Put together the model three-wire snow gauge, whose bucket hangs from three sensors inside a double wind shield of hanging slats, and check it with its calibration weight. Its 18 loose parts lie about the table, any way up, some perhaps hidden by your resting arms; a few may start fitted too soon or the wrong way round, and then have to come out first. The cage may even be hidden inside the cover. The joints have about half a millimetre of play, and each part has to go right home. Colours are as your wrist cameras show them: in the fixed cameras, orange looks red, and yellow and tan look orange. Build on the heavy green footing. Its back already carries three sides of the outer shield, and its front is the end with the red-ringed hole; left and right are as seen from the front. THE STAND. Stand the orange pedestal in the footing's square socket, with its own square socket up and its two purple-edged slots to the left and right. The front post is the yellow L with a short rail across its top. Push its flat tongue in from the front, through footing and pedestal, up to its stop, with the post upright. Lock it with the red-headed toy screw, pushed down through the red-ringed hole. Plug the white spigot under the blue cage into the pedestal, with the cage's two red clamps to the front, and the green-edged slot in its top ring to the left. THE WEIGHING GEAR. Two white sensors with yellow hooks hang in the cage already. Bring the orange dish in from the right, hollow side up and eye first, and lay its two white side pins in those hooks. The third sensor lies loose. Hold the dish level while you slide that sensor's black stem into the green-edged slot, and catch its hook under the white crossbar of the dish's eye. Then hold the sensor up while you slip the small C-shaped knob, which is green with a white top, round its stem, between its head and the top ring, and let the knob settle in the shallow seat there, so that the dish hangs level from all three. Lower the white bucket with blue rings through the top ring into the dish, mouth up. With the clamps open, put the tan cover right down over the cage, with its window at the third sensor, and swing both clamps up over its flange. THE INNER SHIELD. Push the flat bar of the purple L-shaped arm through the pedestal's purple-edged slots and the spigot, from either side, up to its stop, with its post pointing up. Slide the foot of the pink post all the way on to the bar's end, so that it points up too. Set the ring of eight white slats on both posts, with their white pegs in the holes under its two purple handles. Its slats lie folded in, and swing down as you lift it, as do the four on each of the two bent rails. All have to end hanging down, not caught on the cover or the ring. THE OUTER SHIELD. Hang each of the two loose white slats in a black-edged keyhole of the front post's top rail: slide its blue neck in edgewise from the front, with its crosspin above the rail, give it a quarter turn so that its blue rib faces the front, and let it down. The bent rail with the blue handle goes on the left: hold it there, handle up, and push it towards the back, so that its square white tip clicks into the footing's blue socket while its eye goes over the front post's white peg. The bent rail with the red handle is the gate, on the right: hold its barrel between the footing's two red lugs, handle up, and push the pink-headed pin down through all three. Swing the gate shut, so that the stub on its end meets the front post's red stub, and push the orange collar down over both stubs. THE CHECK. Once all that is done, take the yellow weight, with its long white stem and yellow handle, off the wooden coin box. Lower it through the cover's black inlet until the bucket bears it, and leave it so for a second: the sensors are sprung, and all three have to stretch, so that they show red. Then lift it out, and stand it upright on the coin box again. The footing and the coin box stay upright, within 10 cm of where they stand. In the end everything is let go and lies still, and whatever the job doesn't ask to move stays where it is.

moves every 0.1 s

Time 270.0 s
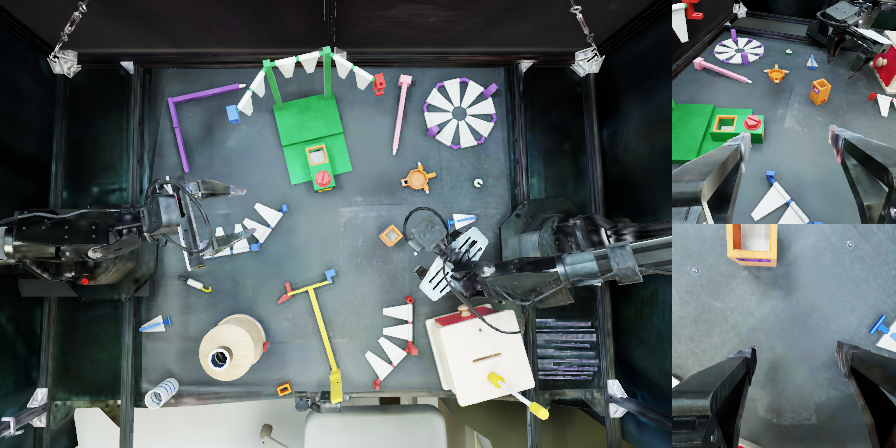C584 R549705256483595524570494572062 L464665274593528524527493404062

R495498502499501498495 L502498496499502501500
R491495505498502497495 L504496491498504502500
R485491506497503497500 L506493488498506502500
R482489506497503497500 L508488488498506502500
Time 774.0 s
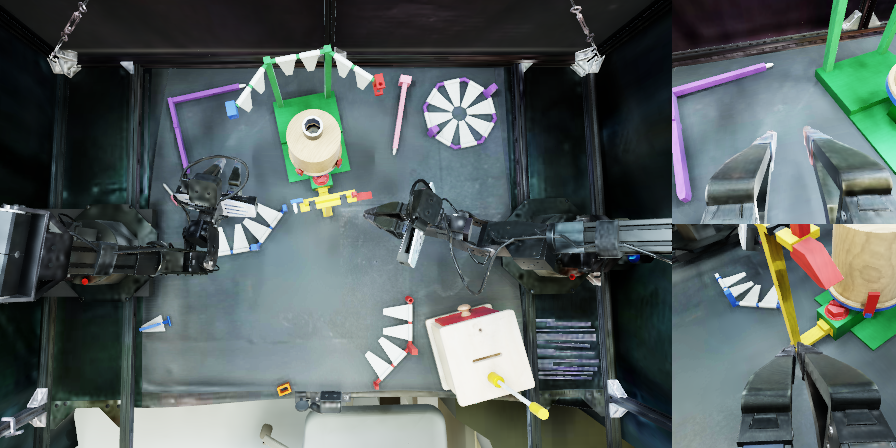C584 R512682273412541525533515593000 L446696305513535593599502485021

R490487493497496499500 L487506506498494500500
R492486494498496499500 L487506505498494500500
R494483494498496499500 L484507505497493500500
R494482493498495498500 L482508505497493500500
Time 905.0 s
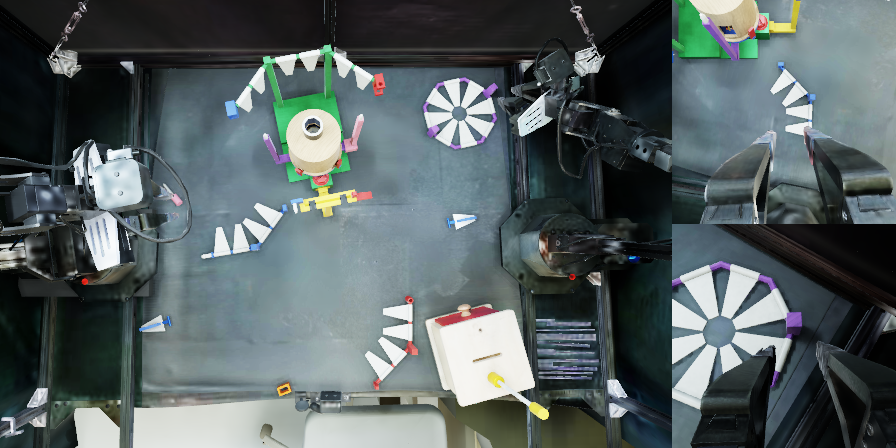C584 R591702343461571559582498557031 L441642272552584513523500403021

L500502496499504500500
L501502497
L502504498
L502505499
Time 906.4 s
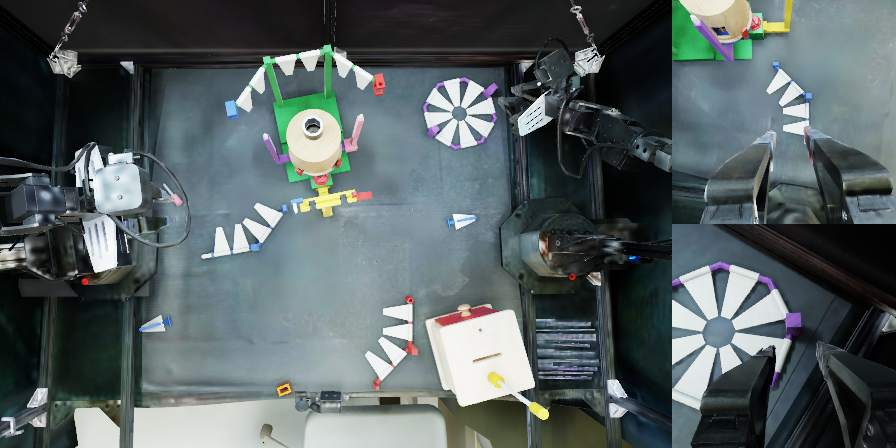C584 R592702343461571559582498557031 L441643271553584510521499402021

R496507505
R495509506
R494508506
R494508505
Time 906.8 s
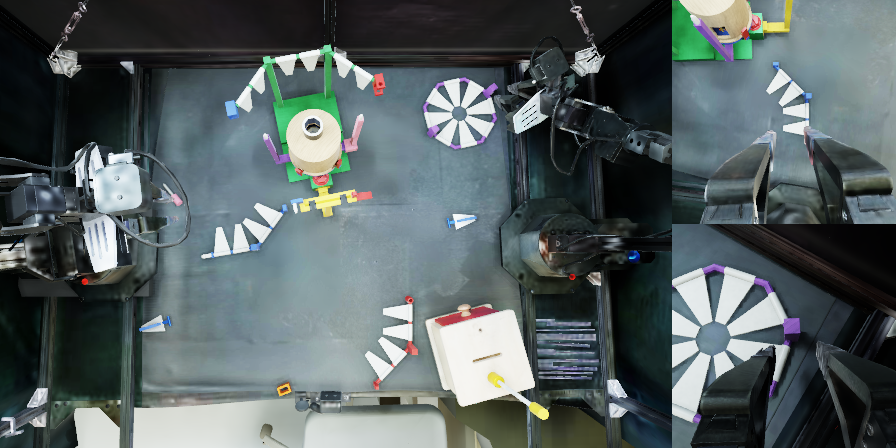C584 R591705345461571559582498557031 L441643271553584510521499402021

R494507505
R494506504
R495504503
R496503503
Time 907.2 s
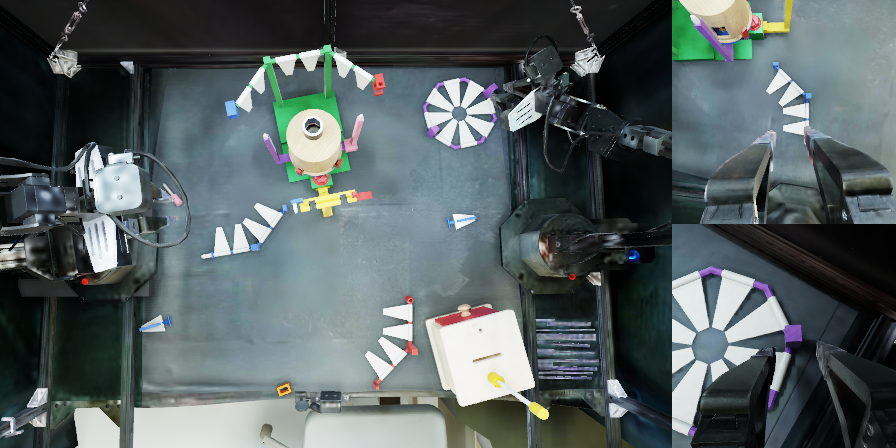C584 R589706347461571559583498556031 L441643271553584510521499402021

R496504502
R496504502
R496504503
R497503503
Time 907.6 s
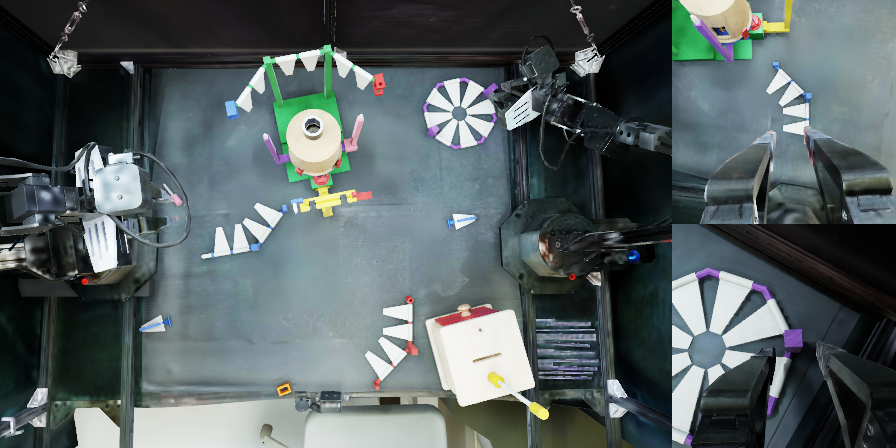C584 R589708348461571559583498556031 L441643271553584510521499402021

R497503502
R497502501
R495503501
R496503502
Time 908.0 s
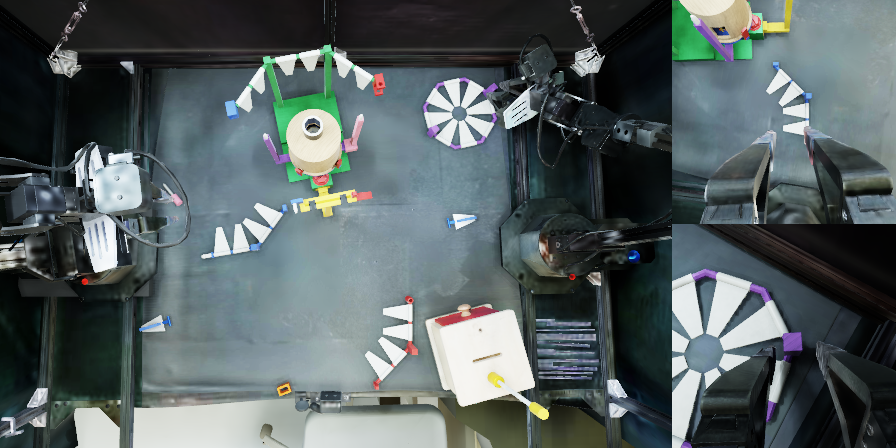C584 R588709349461571559583498556031 L441643271553584510521499402021

R496503502
R496503502
R495503502
R495503501
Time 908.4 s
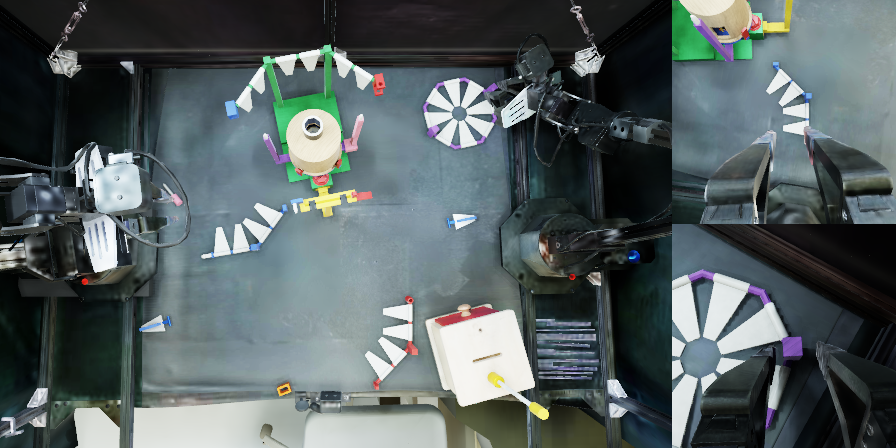C584 R588710350462571559583498556031 L441643271553584510521499402021

R495503501
R496501501
R496499500
R497499499
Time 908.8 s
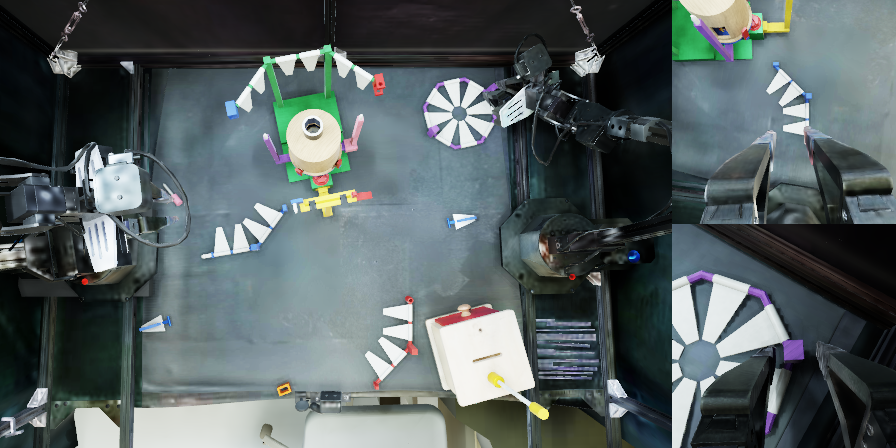C584 R587711350461571559583498556031 L441643271553584510521499402021

R497499499
R497499499
R498500499
hold
hold
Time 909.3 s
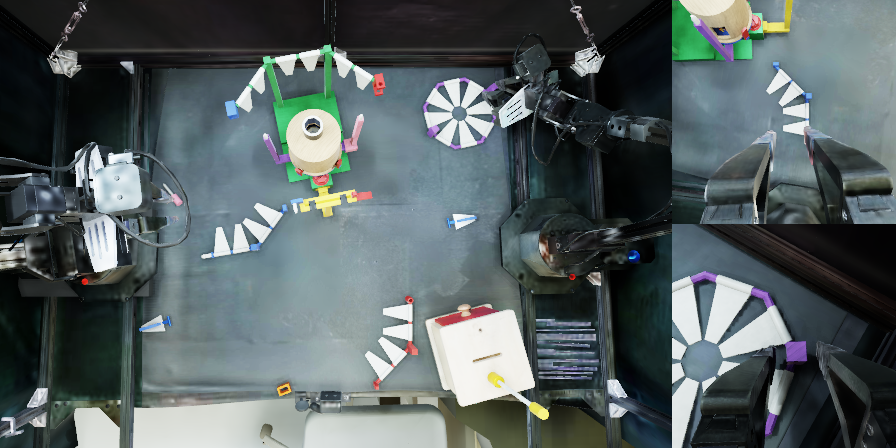C584 R587711350461571559582498557031 L441643271553584510521499402021

hold
hold
R500500499500500500469
R500500499500500500469
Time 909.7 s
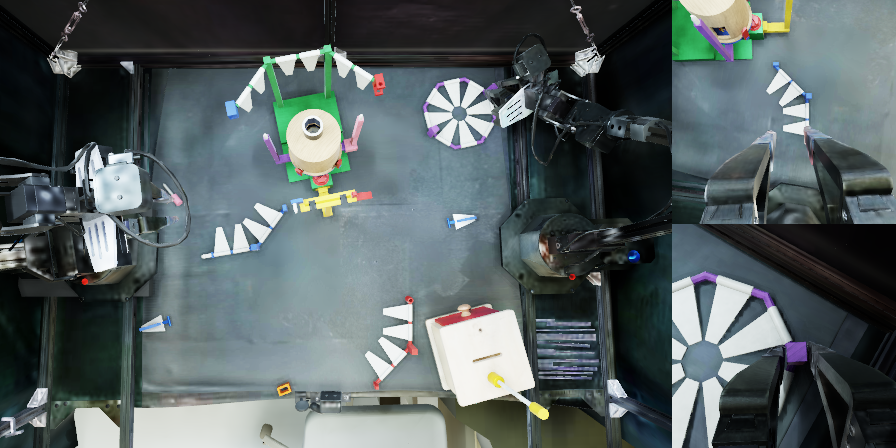C584 R587711350461571559582498557015 L441643271553584510521499402021

R500500499500500500483
R500500499500500500487
R500501499500500500487
R500500500500500500487
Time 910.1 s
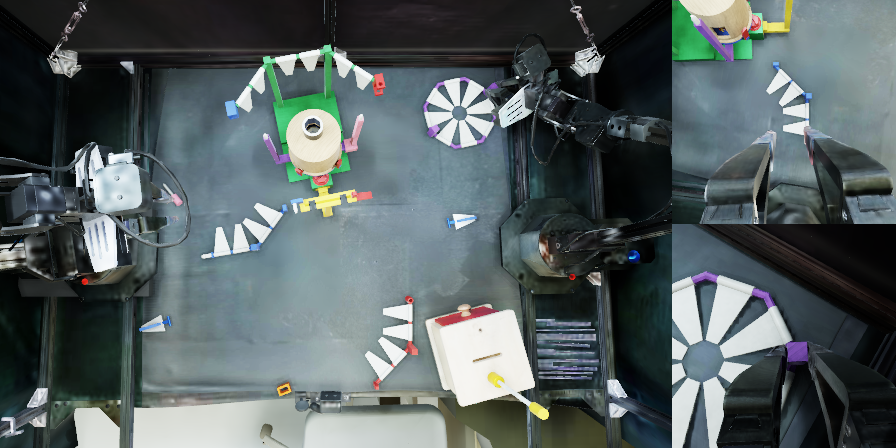C584 R587710350461570559582498557014 L441643271553584510521499402021

hold
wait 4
R500486499
R500471499
R501460501
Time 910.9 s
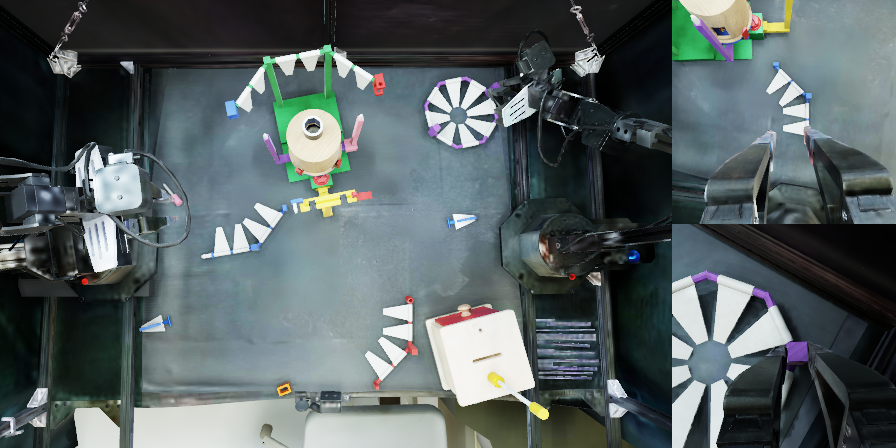C584 R586706349460571557583501556014 L441643271553584510521499402021

R501455504503499498490
R496452508506497496490
R489451511508496494490
R485463511509496493490
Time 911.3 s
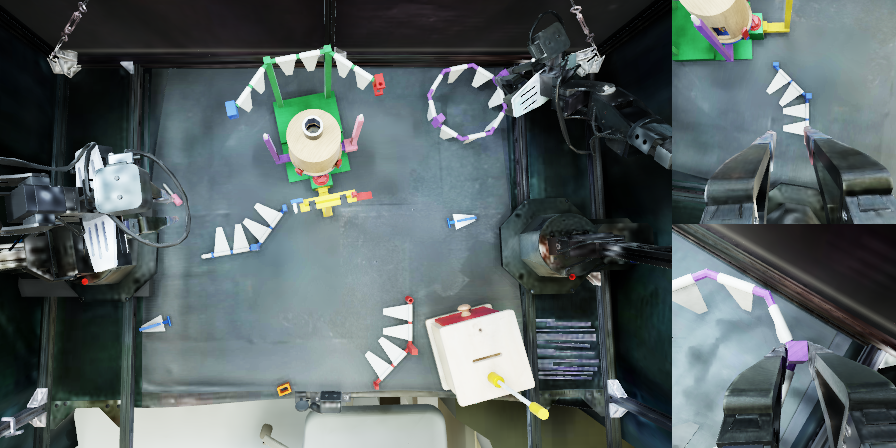C584 R584692349461571559581497558014 L441643271553584510521499402021

R485475511510497494490
R487483510509499495490
R487484511508500497490
R487484511508500497490
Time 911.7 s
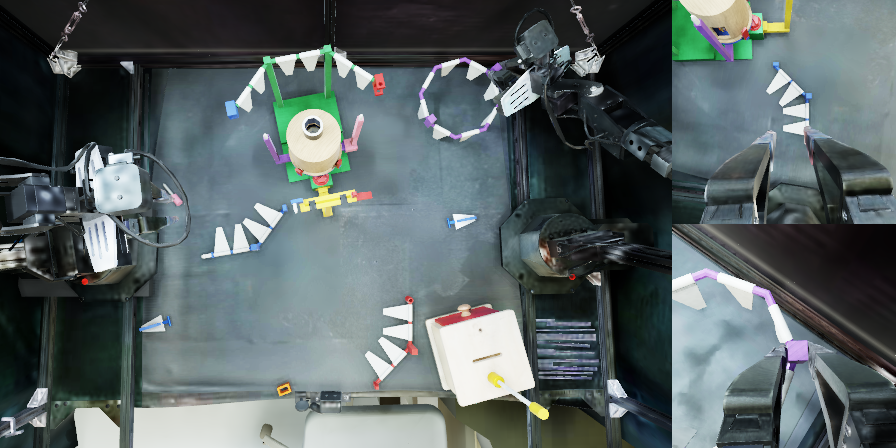C584 R579689350463569562579488560014 L441643271553584510521499402021

R486484511509500497490
R486484510509500497490
R486483509508500498490
R486482508508501499490
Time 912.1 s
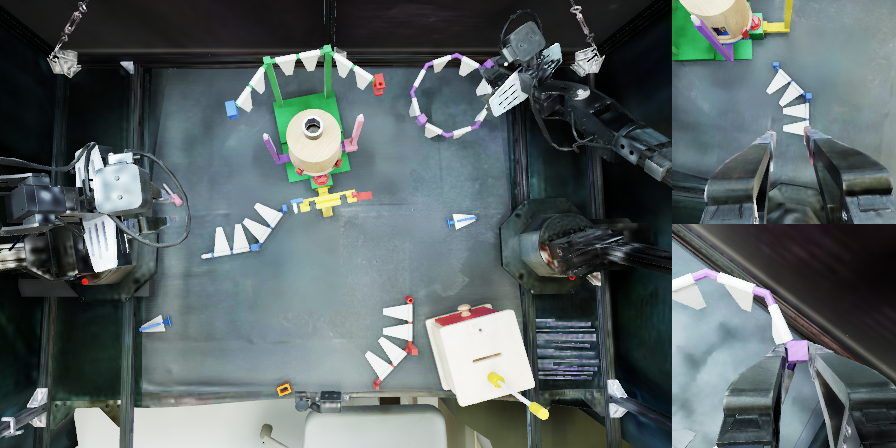C584 R574686351464566566577481561014 L441643271553584510521499402021

R486482507508501499490
R485482506508500498490
R485482506508500499490
R485482506508500499490
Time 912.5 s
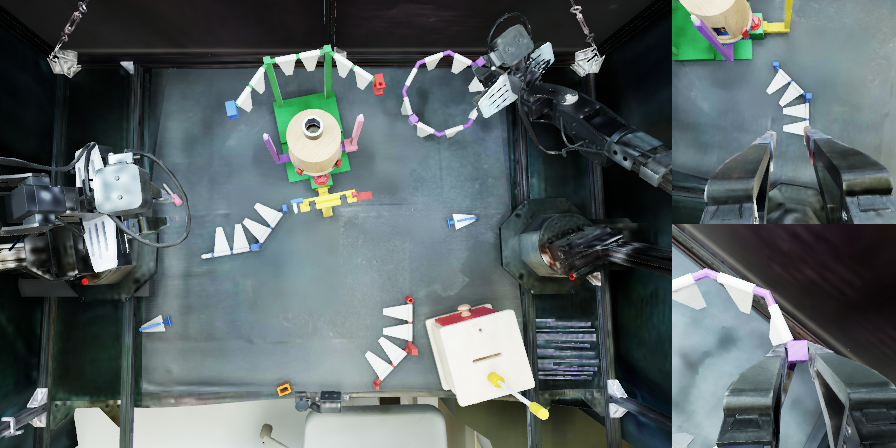C584 R568683351465562571575474560014 L441643271553584510521499402021

R486482506508501499490
R486483506508500499490
R472473498513499497490
R458463491518498495490
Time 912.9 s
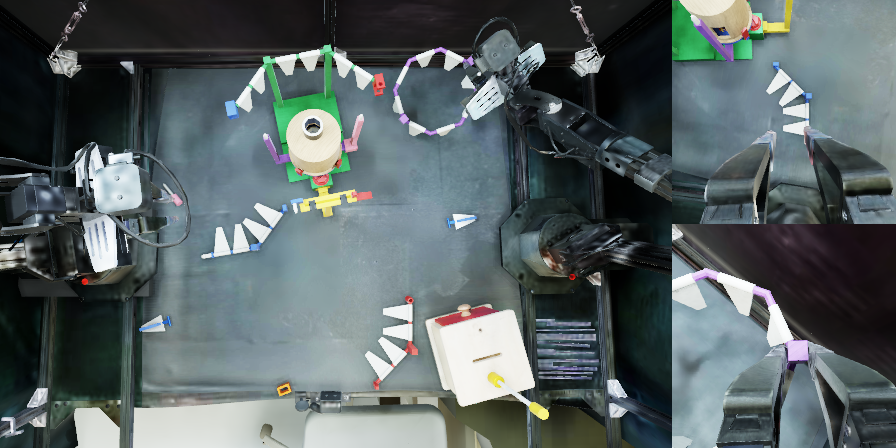C584 R561679349467556576573465558014 L441643271553584510521499402021

R461453486519504497490
R475451487517511500490
R501455492512519503490
R517462496508522504490
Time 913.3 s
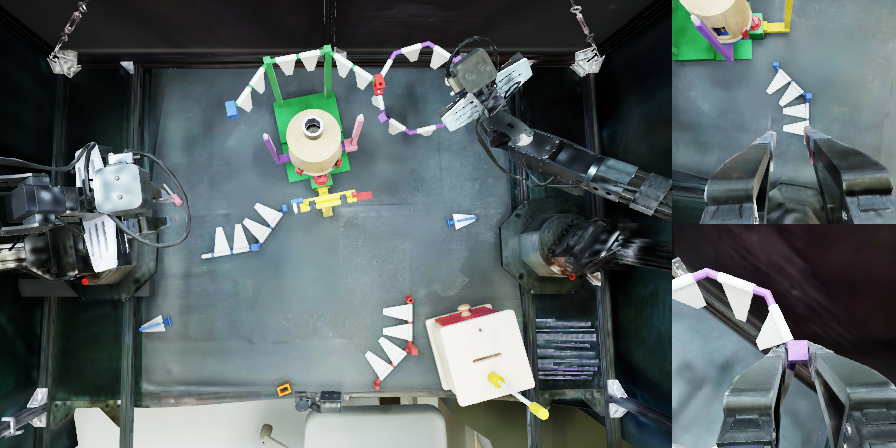C584 R554666343478543587578454543014 L441643271553584510521499402021

R526466499503524504490
R528469499501524504490
R525469496498524504490
R523470494496523505490
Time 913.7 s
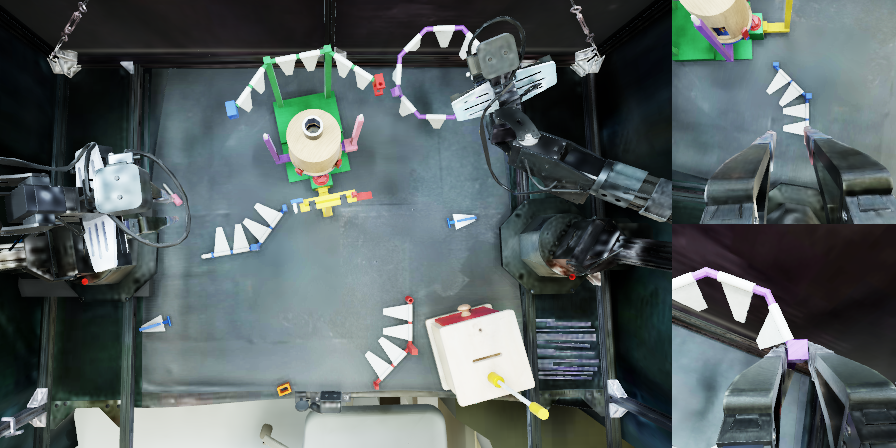C584 R564658342502544590588457519014 L441643271553584510521499402021

R510461487494519508490
R498452481493516512490
R485446471491510515490
R480444465489506517490
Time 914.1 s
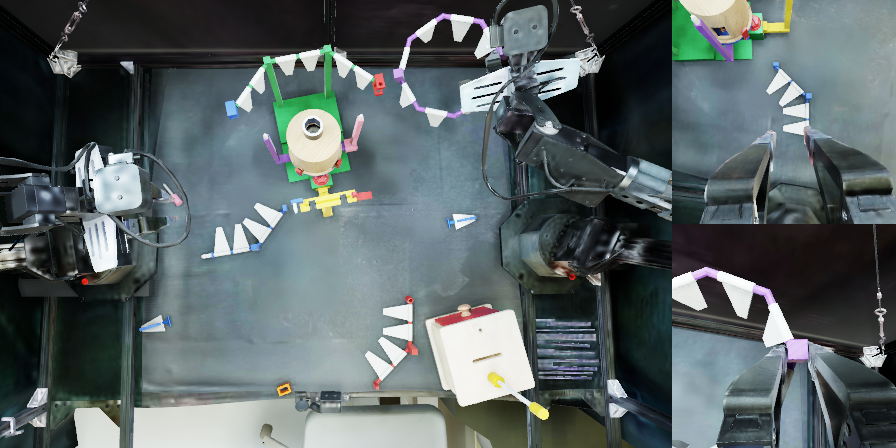C584 R563644335511555583595469508014 L441643271553584510521499402021

R475448460487501516490
R471451458486498516490
R474467471491497511490
R480482486496498507490
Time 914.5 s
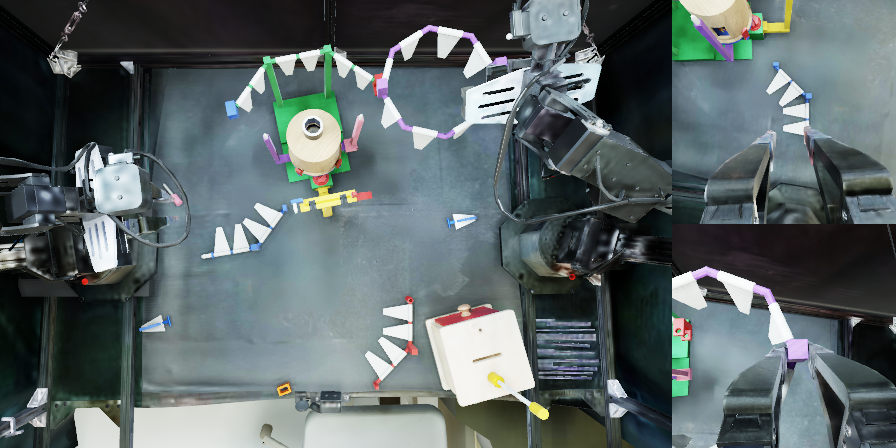C584 R554631322500568574598486514014 L441643271553584510521499402021

R483492496498499504490
R483494499499500503490
R482493499500500503490
R481493499500500503490
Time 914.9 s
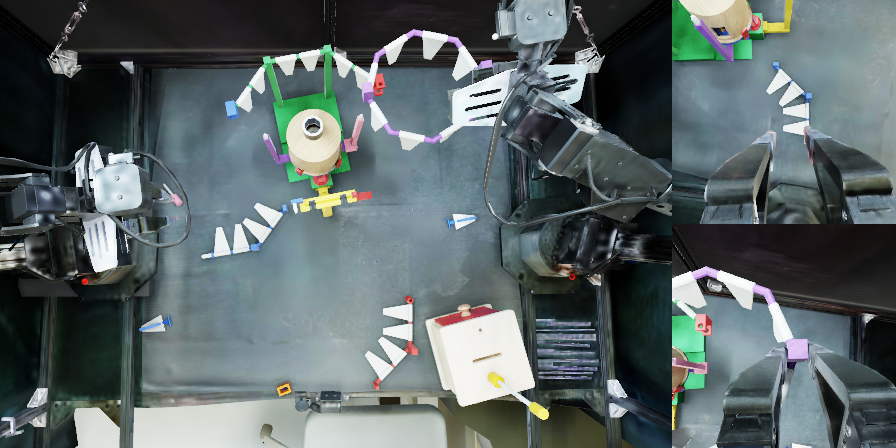C584 R549631320497570572598489515014 L441643271553584510521499402021

R481493499500499504490
R484493500500500503490
R483495501500500503490
R483497501
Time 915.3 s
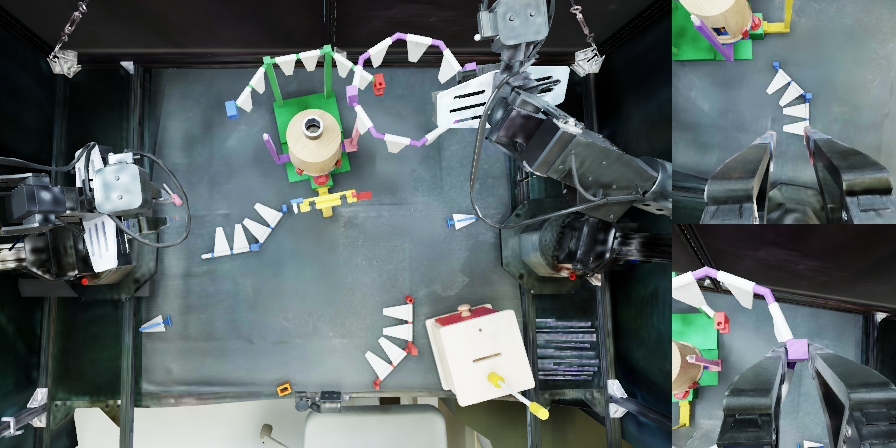C584 R543631320495571571598491516014 L441643271553584510521499402021

R482498502501500503490
R482498502501500503490
R482498503501500503490
R482497503501500503490
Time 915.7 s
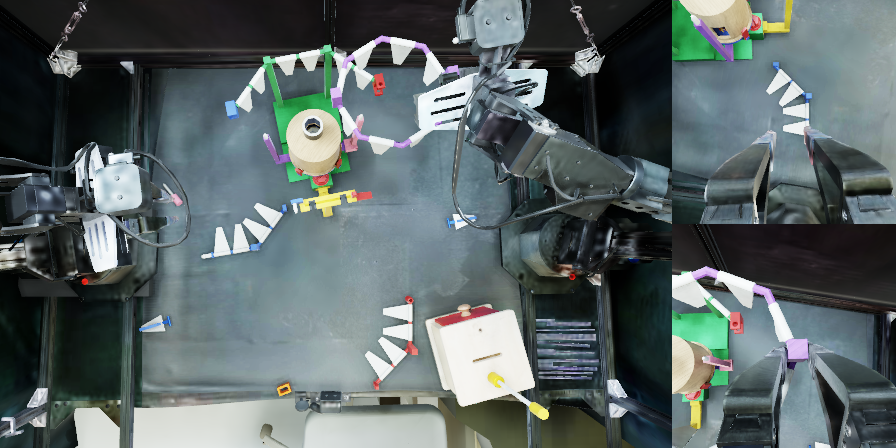C584 R538633319493571570598492517014 L441643271553584510521499402021

R481498503501500503490
R481497502501500503490
R481498501501500503490
R482498501502500503490
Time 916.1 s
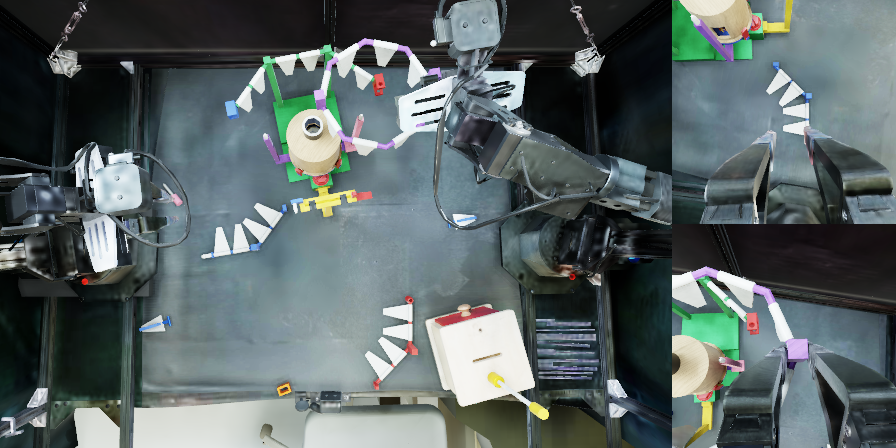C584 R532635319492571570598494518014 L441643271553584510521499402021

R482499502502500503490
R482498502502499503490
R482498502501499503490
R483497502501500503490
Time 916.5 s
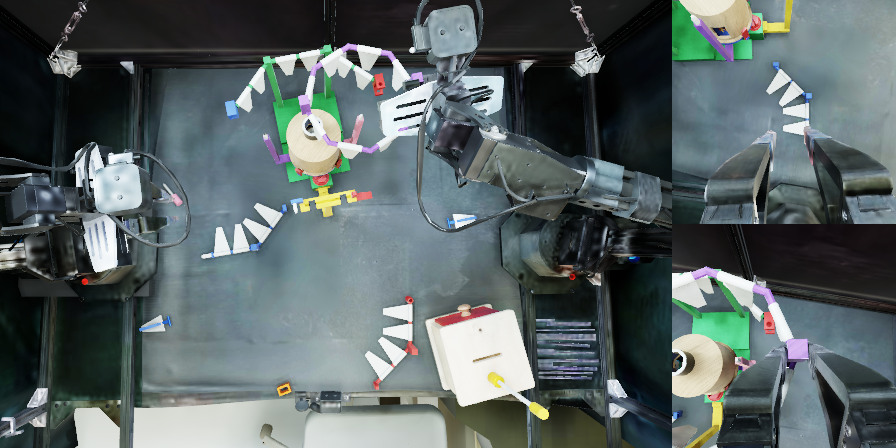C584 R526637319490571569598495519014 L441643271553584510521499402021

R483498502501500503490
R483498502501500503490
R487496502501500503490
R489495501501500503490
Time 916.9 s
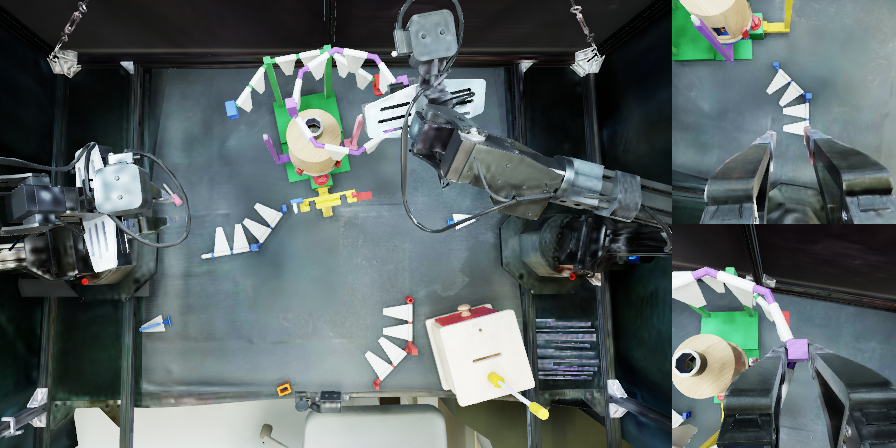C584 R522639319489572569598496520014 L441643271553584510521499402021

R489496501502500503490
R488497500502500503490
R488496500501500503490
R489496501501501503490
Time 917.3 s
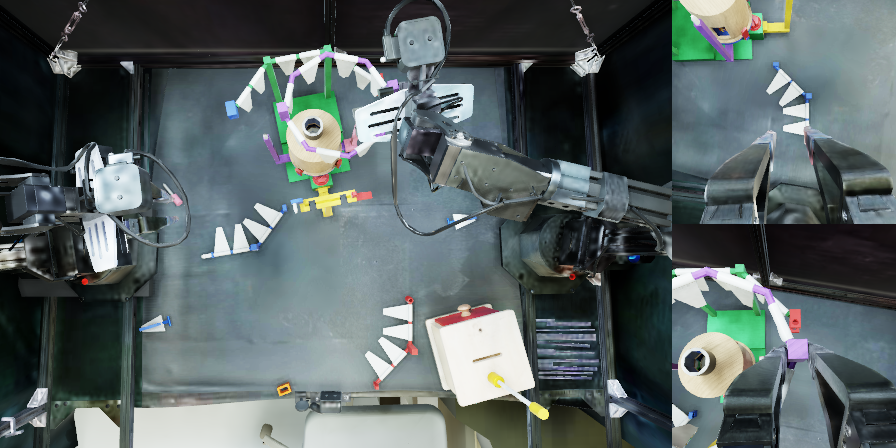C584 R518641318488572569598497520014 L441643271553584510521499402021

R489494502501501503490
R490494502502500503490
R491494501502500503490
R492494501502500503490
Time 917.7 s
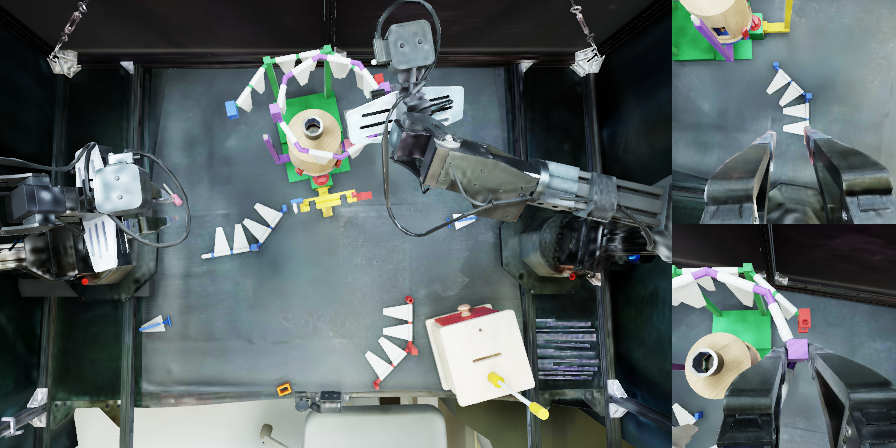C584 R516642317487572569598498520014 L441643271553584510521499402021

R493494502
R493493502
R494492502
R494492502
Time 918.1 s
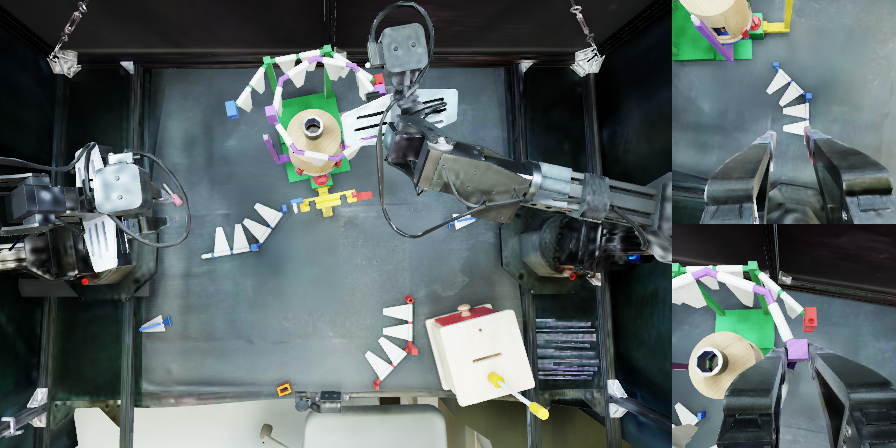C584 R514643317487571569598499521014 L441643271553584510521499402021

R494492502
R494492503501500503490
R494493502
R494493502501501503490
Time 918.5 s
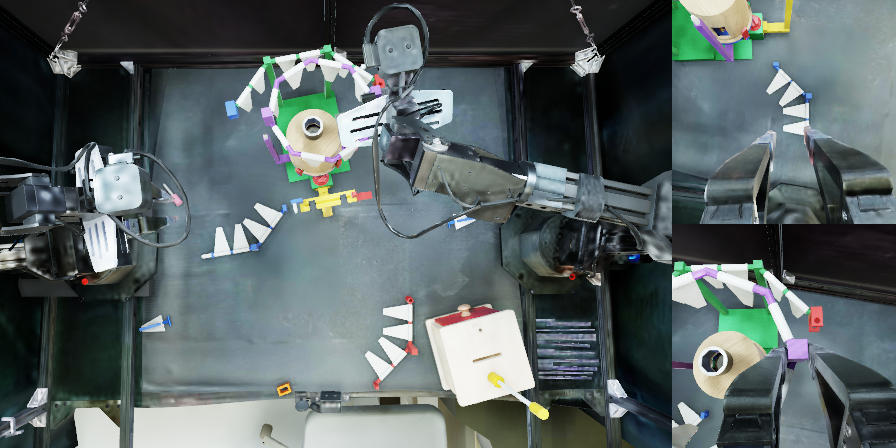C584 R513643317486572568598499521014 L441643271553584510521499402021

R494493503
R494493502
R494492502
R495492502
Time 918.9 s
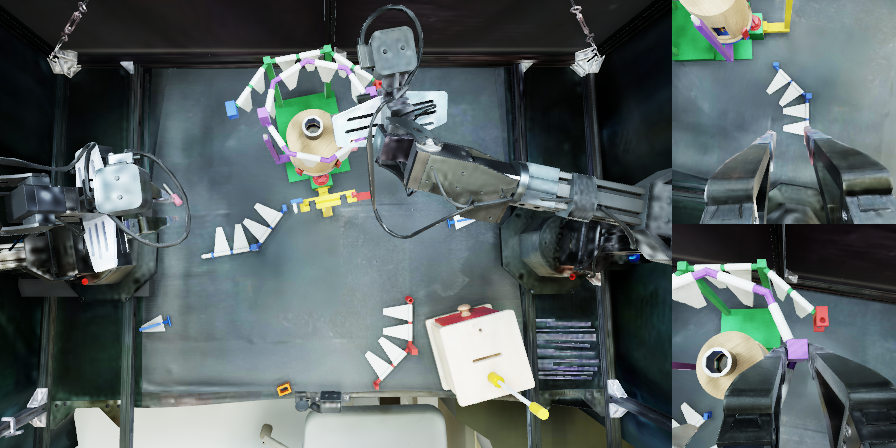C584 R511644317486572568598500521014 L441643271553584510521499402021

R497492502
R498491502
R499490503
R499490503
R499490503
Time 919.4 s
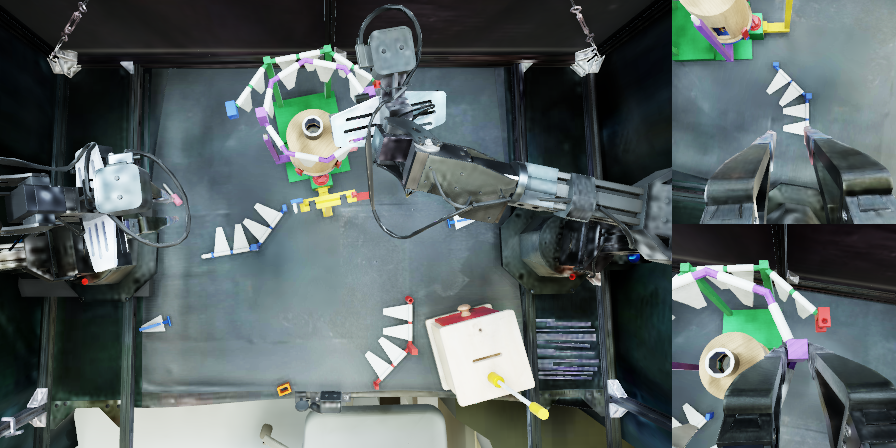C584 R510643317485571568598500521014 L441643271553584510521499402021

R500493502
R500495501
R500497501
R500498500
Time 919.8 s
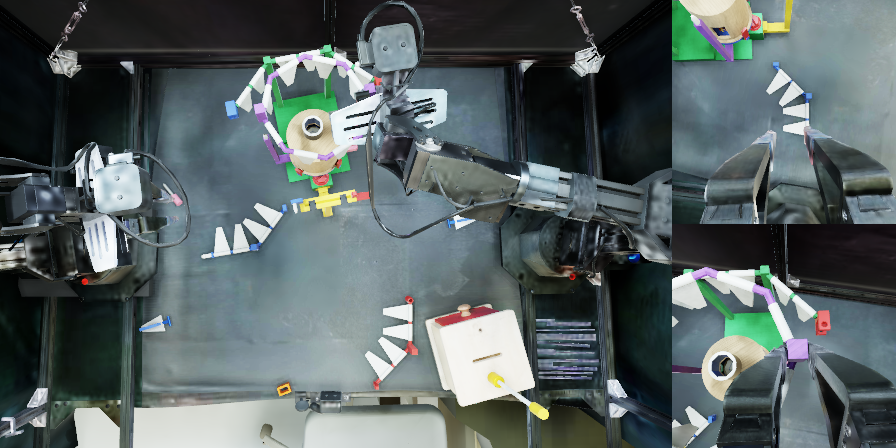C584 R510642317485571569598501520014 L441643271553584510521499402021

hold
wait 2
R499506500
R498511499500499500490
R499513499
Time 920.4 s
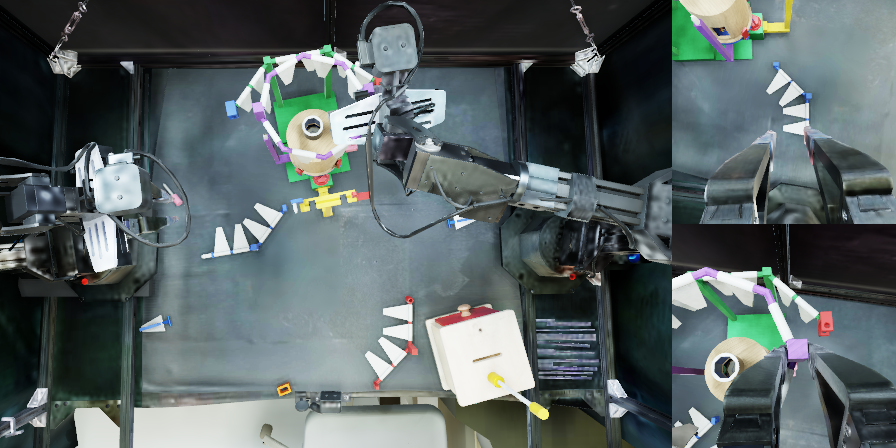C584 R510642318484570569598502520014 L441643271553584510521499402021

R500517498500499498490
R500517498500499497490
R500517498499499497490
R500517499499499497490
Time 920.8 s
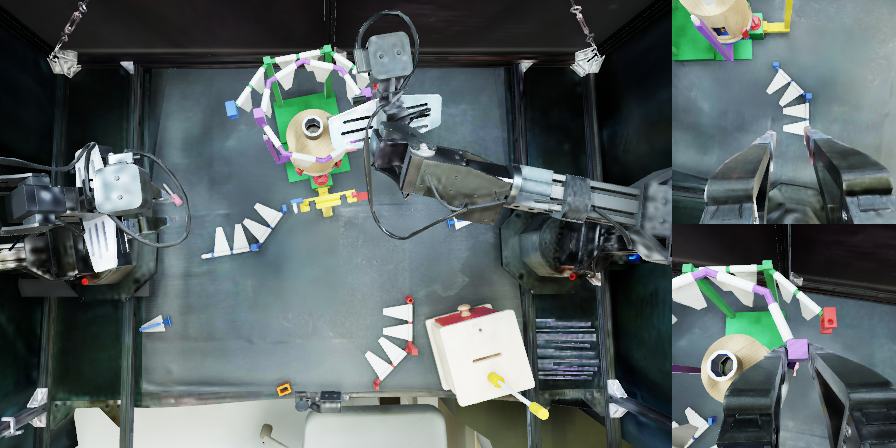C584 R509646317484570569598502521014 L441643271553584510521499402021

R500516499
R501517499
R501516499
R501515499
